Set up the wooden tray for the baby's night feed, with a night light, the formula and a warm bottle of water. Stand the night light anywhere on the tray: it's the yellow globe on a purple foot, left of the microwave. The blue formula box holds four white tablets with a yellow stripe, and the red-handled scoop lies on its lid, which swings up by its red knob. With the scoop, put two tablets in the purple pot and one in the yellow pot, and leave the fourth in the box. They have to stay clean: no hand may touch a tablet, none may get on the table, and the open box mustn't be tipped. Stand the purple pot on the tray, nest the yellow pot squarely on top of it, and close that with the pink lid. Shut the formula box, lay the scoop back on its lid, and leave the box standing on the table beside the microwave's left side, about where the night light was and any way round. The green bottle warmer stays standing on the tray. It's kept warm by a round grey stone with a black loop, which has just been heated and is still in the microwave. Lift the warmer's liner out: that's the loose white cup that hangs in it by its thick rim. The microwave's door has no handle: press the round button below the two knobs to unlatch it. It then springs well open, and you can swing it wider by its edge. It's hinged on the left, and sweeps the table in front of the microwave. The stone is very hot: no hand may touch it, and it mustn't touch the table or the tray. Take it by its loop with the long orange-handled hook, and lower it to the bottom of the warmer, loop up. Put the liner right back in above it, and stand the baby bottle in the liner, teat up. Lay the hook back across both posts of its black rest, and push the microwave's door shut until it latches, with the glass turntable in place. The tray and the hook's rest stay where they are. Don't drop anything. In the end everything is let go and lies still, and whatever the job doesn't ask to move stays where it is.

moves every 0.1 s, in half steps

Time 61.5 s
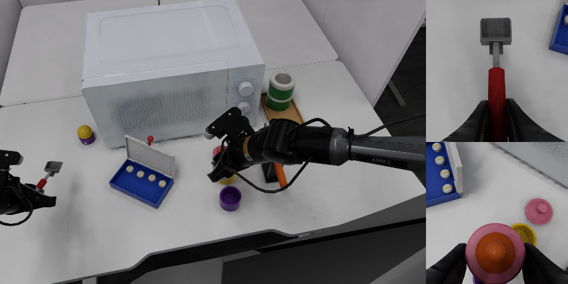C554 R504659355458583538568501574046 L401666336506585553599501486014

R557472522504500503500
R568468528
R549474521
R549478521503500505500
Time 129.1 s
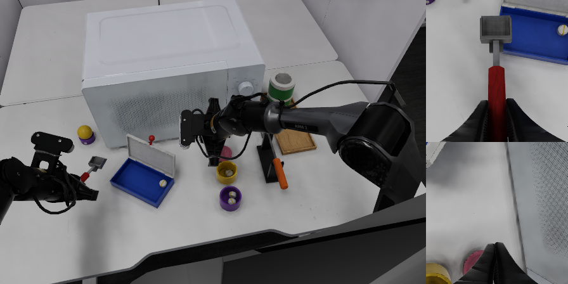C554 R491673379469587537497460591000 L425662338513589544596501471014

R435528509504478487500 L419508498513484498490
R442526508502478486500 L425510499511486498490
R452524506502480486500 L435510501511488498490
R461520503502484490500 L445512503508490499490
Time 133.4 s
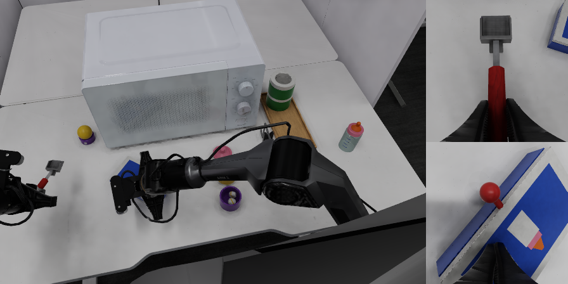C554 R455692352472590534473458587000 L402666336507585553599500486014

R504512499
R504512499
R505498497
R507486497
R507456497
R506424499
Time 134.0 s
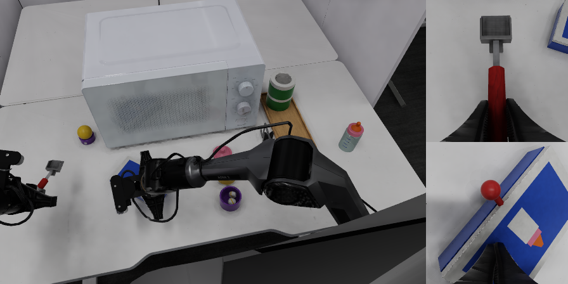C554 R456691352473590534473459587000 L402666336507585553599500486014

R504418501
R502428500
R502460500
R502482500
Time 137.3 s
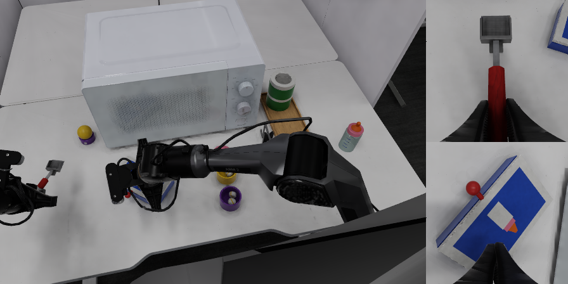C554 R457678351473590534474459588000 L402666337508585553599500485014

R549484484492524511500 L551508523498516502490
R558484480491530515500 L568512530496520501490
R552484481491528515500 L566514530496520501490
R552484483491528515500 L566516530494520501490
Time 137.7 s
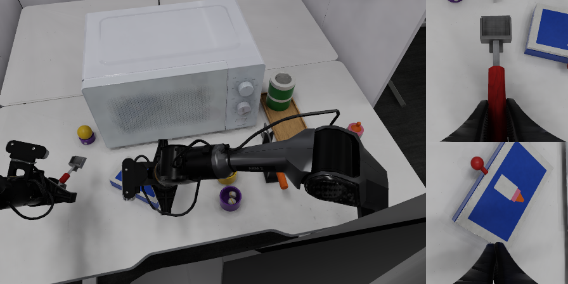C554 R466675348472590534489462592000 L412668341513585551597500475014

R552482483491528515500 L569514532495522503490
R554484483493528515500 L569510536495524503490
R556482481493530515500 L570510539497524504490
R558484480491530515500 L572510541497524504490
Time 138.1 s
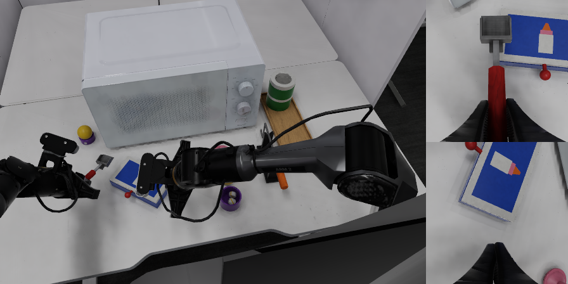C554 R476671345471589535510466594000 L426672346520587544592498461014

R554484481492528513500 L568510538499522504490
R561482478491532515500 L549530531500516502490
R569480477489536516500 L532548524502512502490
R556488483492528511500 L517540517502508502490
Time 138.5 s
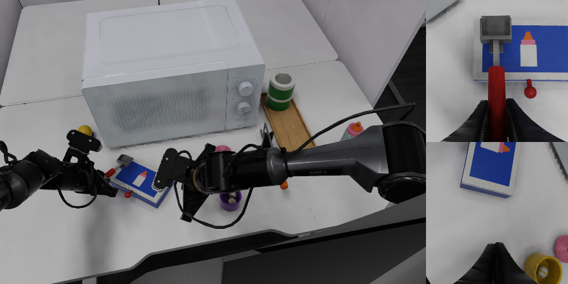C554 R485667341469588535530473592000 L434678351523588541588499453014

R560488484492530511500 L511536508
R570486480492532513500 L505532505
R560490484492528509500 L504524503
R564488485492530509500 L504512501
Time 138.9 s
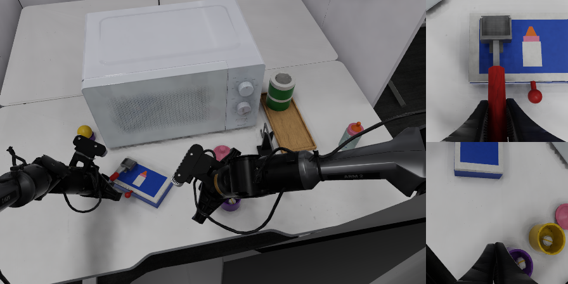C554 R495663338468588536546481587000 L434683351523588541588499452014

R570486482490532510500 L504502501
R558492484492528509500 L504500499
R562490482492530511500 L504500499
R569488479490532510500 L504500499
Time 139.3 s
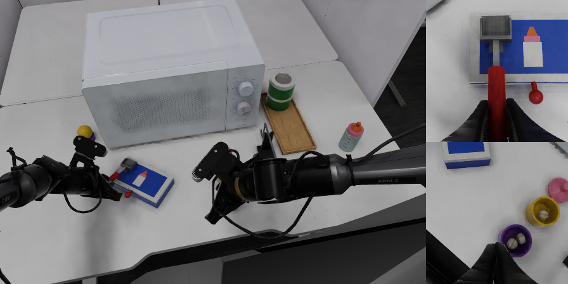C554 R504660334468587537560489579000 L434683351523588541588499452014

R560492484492528509500 L504500499
R555494487493526507500 L504500499
R549496486493524507500 L504500499
R549496488493522505500
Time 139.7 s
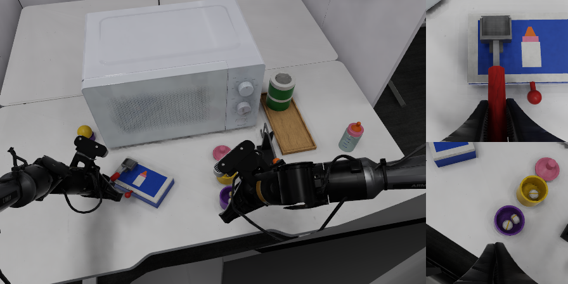C554 R512657332467586539571496570000 L435683351524588541588499452014

R542498489493520503500
R536502492494516501500
R530504493496514501500
R525504494496510501500
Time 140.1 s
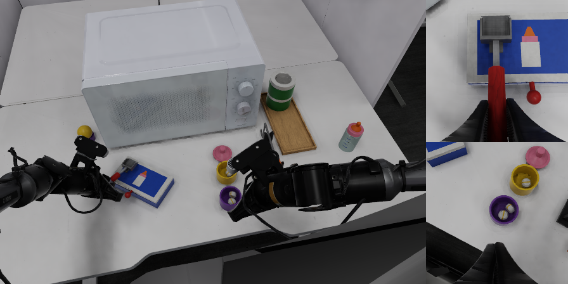C554 R516655331468586539577500564000 L435683351524588541587499451014

R525504494498510500500
R525504494498510500500
R525504494498510500500
R521504498498508500500
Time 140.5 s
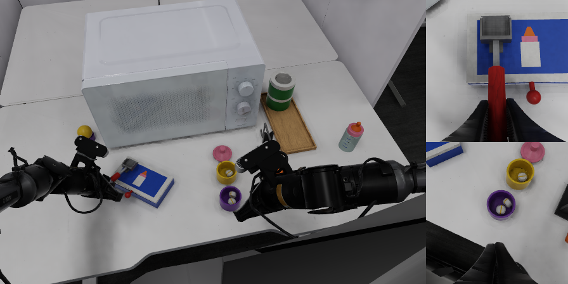C554 R519654329468586539580503560000 L435683351524588541587499451014

R514506500498506498500
R510508500
R508510501
R508508501
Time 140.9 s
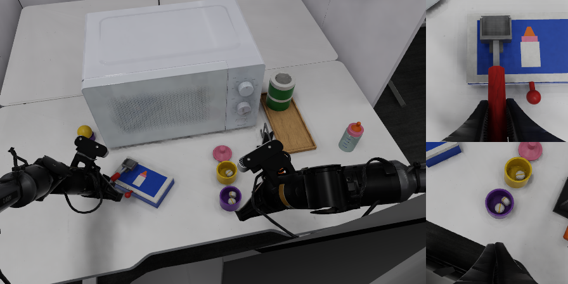C554 R520654329468587539581503559000 L435683351524588541587499451014

R508508501
R508508501
R508508501
R506508501
R506508501
R506508501
R506508501
R506508501
R504506501
R504506501
R504506501
R504506501
R502504500
hold
R502504500
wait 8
L500506500
L500512500
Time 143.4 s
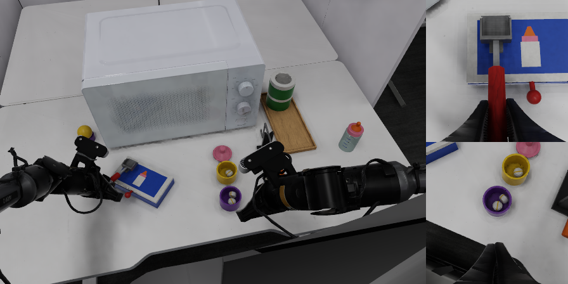C554 R521655329469587539581503558000 L435683351523588541587500451014

L500512500
L500516500
L502520500496498499490
L500518500
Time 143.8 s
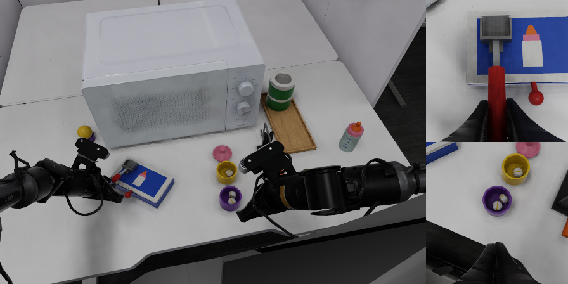C554 R521655329469587539581503558000 L435685351523588542587500451014

L500518498
L500520498
L500520498
L500522500
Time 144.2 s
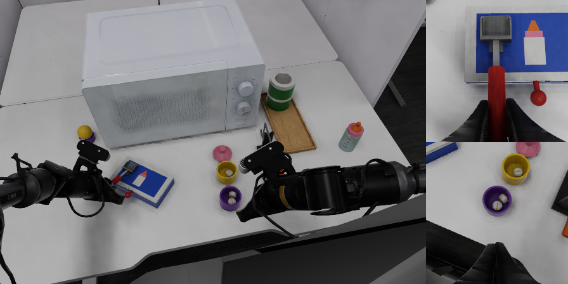C554 R521655329469587539581503558000 L435687351523588541588500452014

L500516500
L502510498
L501510496
L501510496
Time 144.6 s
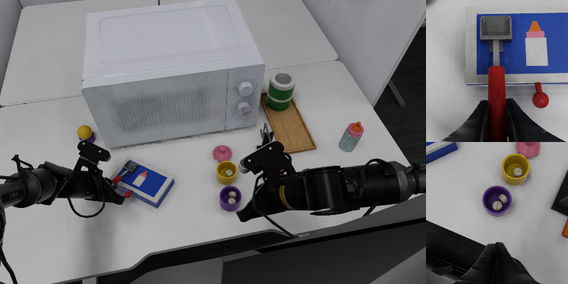C554 R521655329469587539581503558000 L435688352523588542588500452014

L500500500500500500490
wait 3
L500502500500500500527
L500502500500500500527
L500500500500500500520
hold
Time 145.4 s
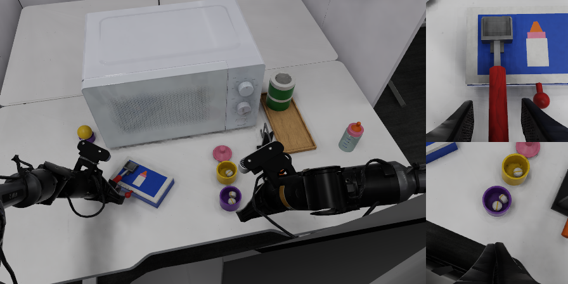C554 R521655329469587539581503558000 L435688352523588542588501452040

hold
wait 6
R497510508498496498540 L497486491
R493520515496492497540 L493470483
R483536526495486495540 L479450478
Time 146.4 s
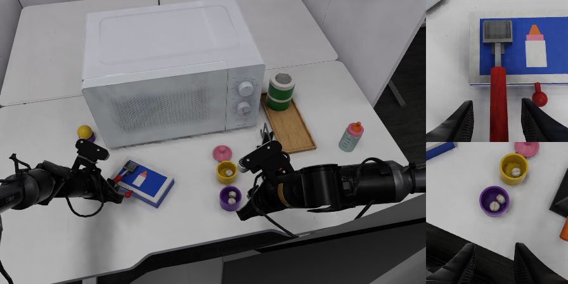C554 R521657331471588538580501560039 L434684351522587544588502452040

R476550532491480494540 L468438474498496500500
R474552534489478494528 L463432477496494499500
R471554536489476494511 L450444506498490498500
R470554535489476496500 L440458528500488498500
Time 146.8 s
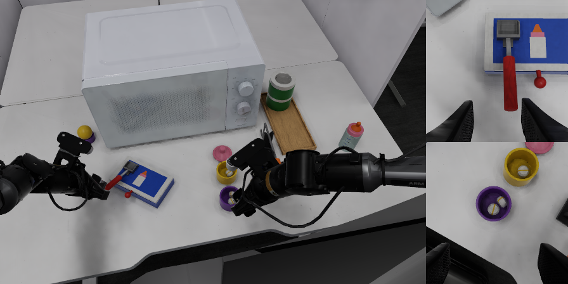C554 R518667337473592529573500568073 L428675349522587543589500455040

R469556537489476496500 L431468545502486498500
R475538526492482499500 L449482536500488500500
R476534522496488501500 L449488536500490500500
R474536524497492504500 L444488541500488498500
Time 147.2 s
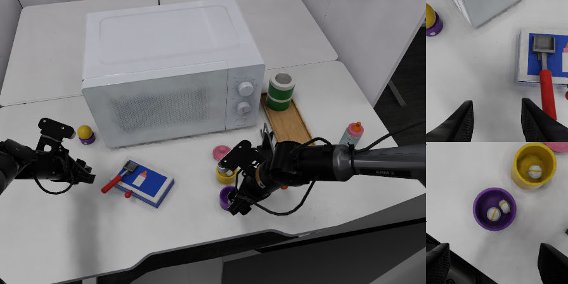C554 R516675341475594522566500575073 L418671356518586547592502461040

R471542527497494506500 L433484549500484498500
R476530520499496506500 L449488538500488498500
R482520513499498506500 L451490534500488498500
R486514510 L454492533498490498500
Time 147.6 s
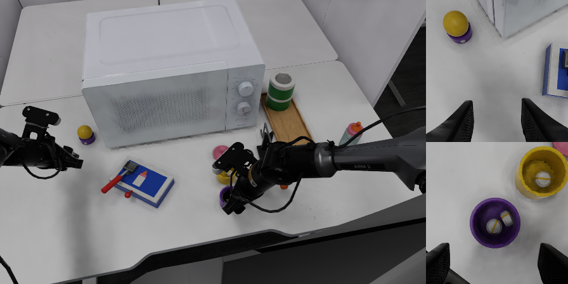C554 R513681343474595520564501577073 L410668364515586550595502468040

R488512508 L453490535498490498500
R489508506 L458492529498490498500
R491506507 L466494522498492498500
R493504507 L473496516498492498500
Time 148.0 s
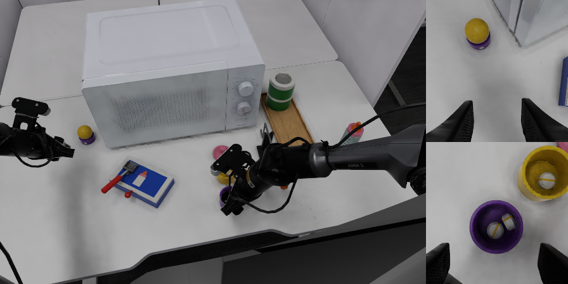C554 R513683343474595519564502577073 L404667368514585550596501472040

R493500507 L477496514498494498500
R493498507 L480498513
R493496505 L480498511498496500500
R493496507 L480498511498494500500
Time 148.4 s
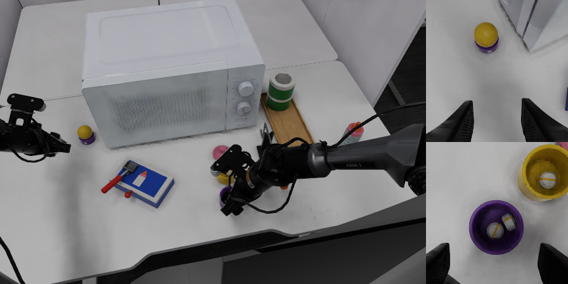C554 R513684343474595519564502577073 L401666370513585551596501474040

R493496507 L480498511
R493496505 L480498509
R493494507 L485500505
R493494507 L489502502
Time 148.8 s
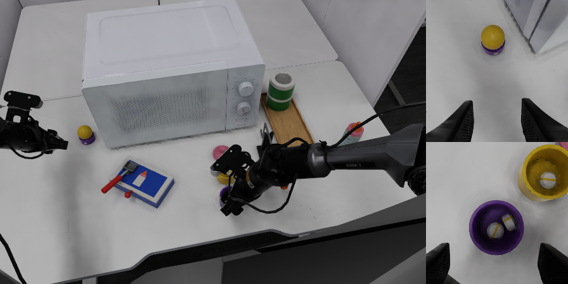C554 R513684343474595519564502577073 L400666372512585551597501475040

R495496505 L492502501
R495496505 L494502501
R495494507 L494500501
R493494507 L494502499
R493494507 L494502499
R493494505 L494502499
R493494505 L494502499
R493494507 L494502499
R493494505 L494502501
R493494505
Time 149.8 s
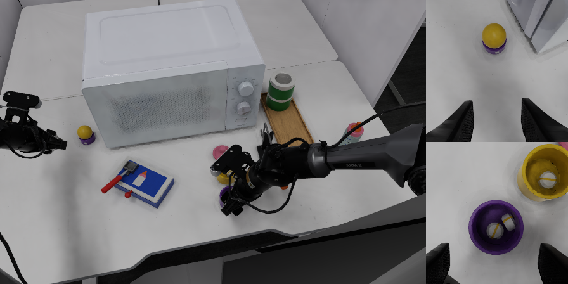C554 R513684344474595519564502577073 L399666372512586550597501475040

R493494505
R493494505
R493494507
R495496505
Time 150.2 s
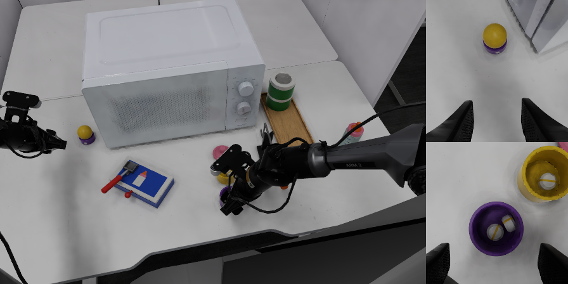C554 R512684344474594520564502577073 L399666372512586550597501476040

R495496503
R495496503
R497496504
R498496502
R498496502
R498496502
R498496502
R496496501
R498496502
R493508505
R490520508
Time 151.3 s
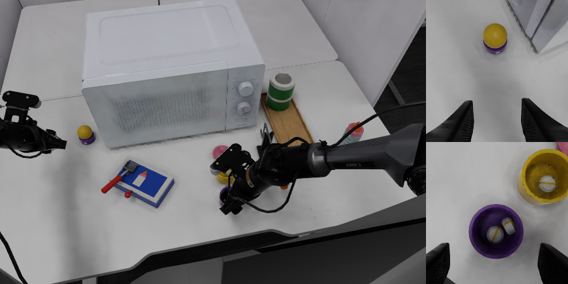C554 R512684344473594520564502577073 L399666372512586550597501476040

R488532510
R490538510
R492536511
R492530509
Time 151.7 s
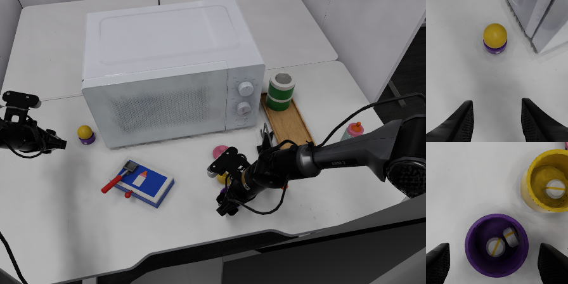C554 R510690346472594520564503577073 L399666372512586550597501476040

R495524507
R495520505
R497520506
R497520506
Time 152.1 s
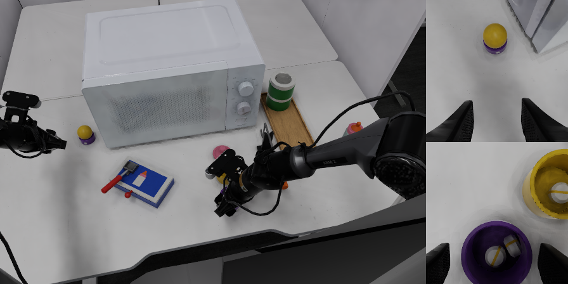C554 R509692347472594520564503577073 L399666372512586550597501476040

R497520506
R497516504
R500510502
R502506500
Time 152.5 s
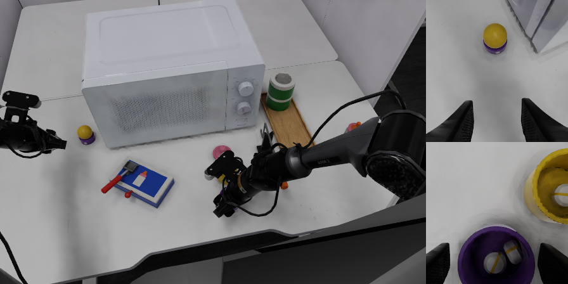C554 R508694347472594520564503577074 L399666372512586550597501476040

R502504500500500500495
R502504500500500500495
R502504500500500500492
R502502500500500500492
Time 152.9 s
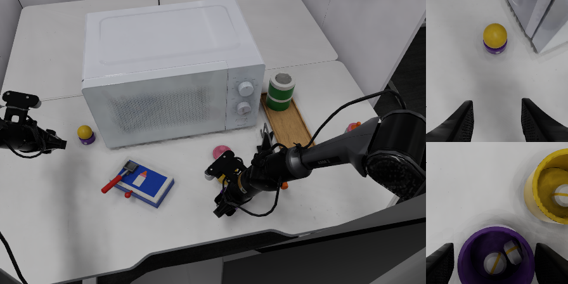C554 R508695347472594520564503577065 L399666372512586550597501476040

R502502500500500500492
R502502500500500500492
R502502500500500500492
R502502500500500500492
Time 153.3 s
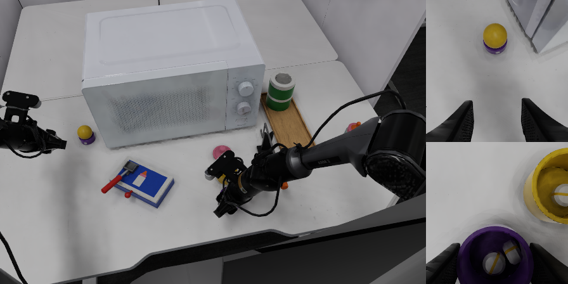C554 R508695347472594520564503577056 L399666372512586550597501476040

R502502500500500500492
R502502500500500500495
R502502500500500500495
R502502500500500500506
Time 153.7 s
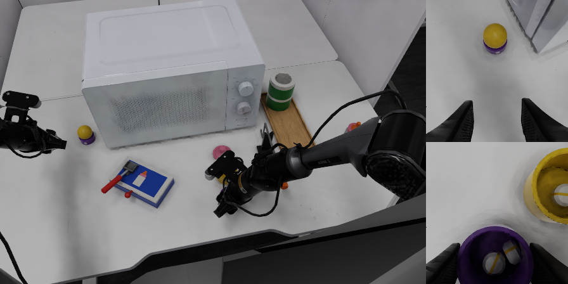C554 R508695347472594520564503577056 L399666372512586550597501476040

hold
hold
hold
R502484500
R502468500
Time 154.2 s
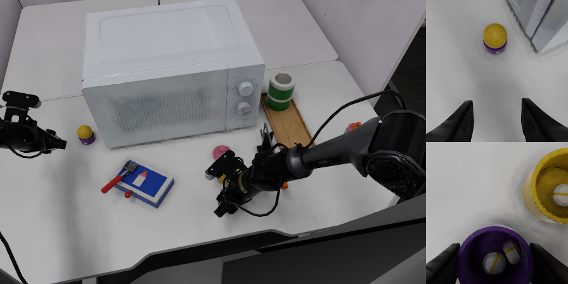C554 R509694347472594520564503577056 L399666372512586550597501476040

R510430512
R514396523
R529390556
R546400577502498502500
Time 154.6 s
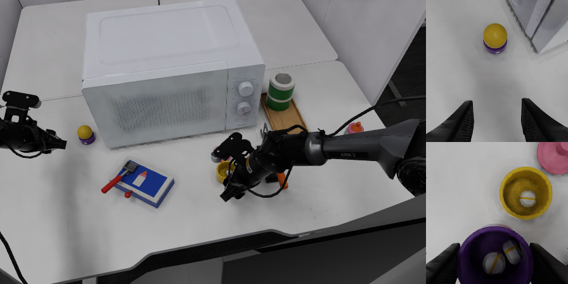C554 R513681353473594520565503576056 L399666372512586550597501476040

R547422577
R543434568
R536438563504496503500
R521452544
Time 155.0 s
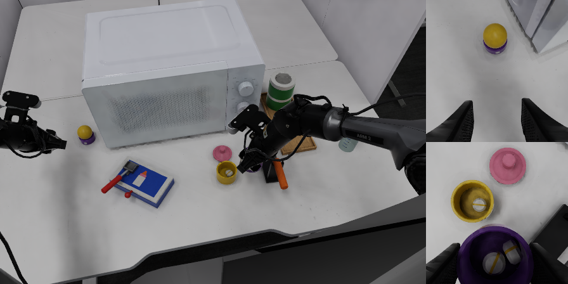C554 R522673365473594520565502576056 L399666372512586550597501476040

R520456546
R525456553
R533452565
R522464548
